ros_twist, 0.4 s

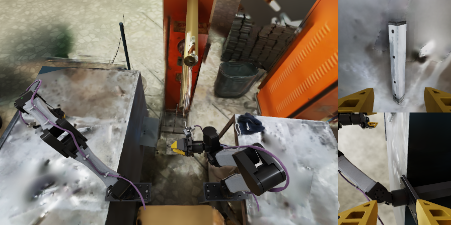R 183 14 107, 3 98 -20, -3 -20 -98, 35. L 303 584 98, 2 -2 -100, 98 18 1, 46. Camera -81 46 921, 49 -1 -87, 0 -100 1

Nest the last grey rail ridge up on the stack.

finished: true
